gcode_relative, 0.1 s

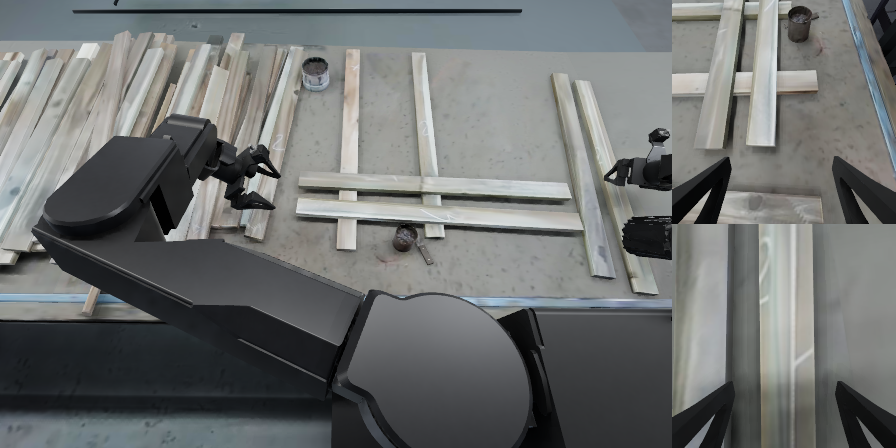R 497 -484 47, 43 -5 -90, -13 -99 -1, 76. L 379 427 160, -3 -71 -70, -100 5 -1, 80. Camera -3 277 752, 45 1 -89, 1 -100 -1

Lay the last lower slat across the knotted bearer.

T1 G91 G1 X0.3 Y-0.4 Z-2.5 A0.0 B-0.1 C0.0 S75.7
T2 G91 G1 X0.0 Y0.0 Z0.0 A0.0 B0.0 C0.0 S81.5
